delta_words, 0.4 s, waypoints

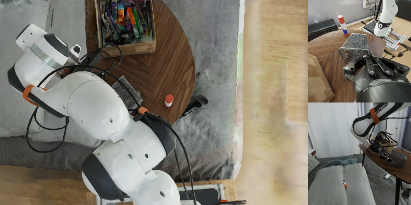R -153 1079 210, 64 63 -45, -59 2 -81, 5. Camera 1131, 1 98 18, 100 -1 0

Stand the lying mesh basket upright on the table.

R left 2 up 41 away 10 tipaway 15 cw 4 tipleft 12 close 5
